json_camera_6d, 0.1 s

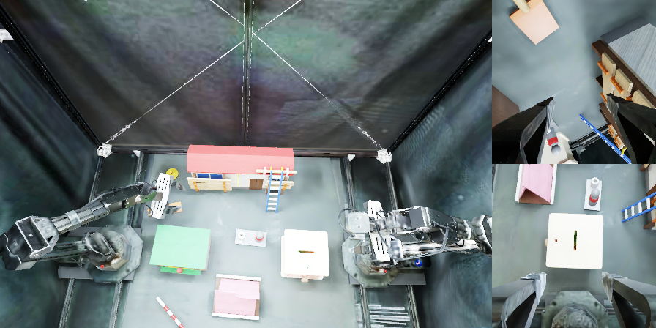R 292 206 904, -47 37 80, 2 -90 43, 54. L -235 125 1188, 45 13 88, 21 -98 4, 55. Camera 1238, 2 -43 -90
{"right": {"position": [0.292, 0.206, 0.904], "rotation": [-0.883, -0.213, -0.418, 0.016, -0.904, 0.428], "gripper": 0.054}, "left": {"position": [-0.235, 0.125, 1.188], "rotation": [-0.866, -0.173, 0.470, 0.214, -0.976, 0.035], "gripper": 0.055}}

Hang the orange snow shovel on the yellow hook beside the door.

{"right": {"position": [0.292, 0.206, 0.904], "rotation": [-0.884, -0.213, -0.416, 0.016, -0.904, 0.428], "gripper": 0.054}, "left": {"position": [-0.279, 0.142, 1.218], "rotation": [-0.963, -0.012, 0.269, 0.080, -0.966, 0.245], "gripper": 0.056}}
